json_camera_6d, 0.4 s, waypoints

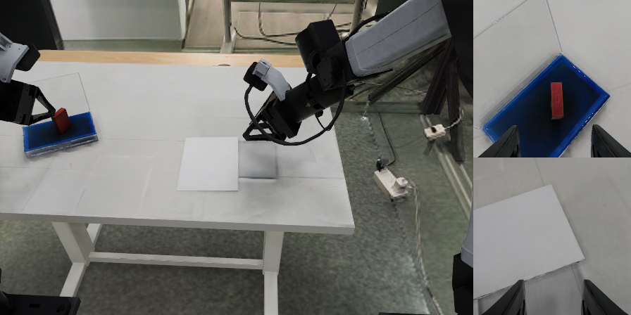R 31 -54 736, -74 37 56, 31 -55 77, 39. L -363 -90 716, 28 8 96, 93 22 -29, 51. Camera 515, 0 -73 -68
{"right": {"position": [0.031, -0.054, 0.736], "rotation": [-0.597, -0.748, -0.291, 0.311, -0.550, 0.775], "gripper": 0.039}, "left": {"position": [-0.363, -0.090, 0.716], "rotation": [0.233, -0.972, 0.016, 0.931, 0.219, -0.291], "gripper": 0.051}}

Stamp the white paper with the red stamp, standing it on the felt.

{"right": {"position": [0.033, -0.079, 0.718], "rotation": [-0.584, -0.715, -0.384, 0.277, -0.620, 0.734], "gripper": 0.040}, "left": {"position": [-0.368, -0.106, 0.686], "rotation": [0.255, -0.967, -0.020, 0.923, 0.250, -0.293], "gripper": 0.051}}
